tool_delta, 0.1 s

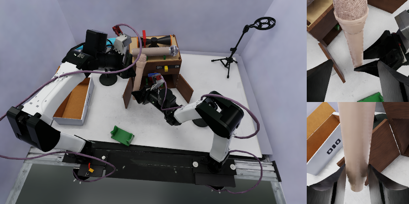R -70 694 497, -72 2 69, 61 50 62, 30. L -95 559 520, 67 55 51, 69 -20 -70, 65. Camera 849, 2 85 53, 100 -2 0

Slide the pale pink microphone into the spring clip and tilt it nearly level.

R504497500501501500470 L495499525497494499501
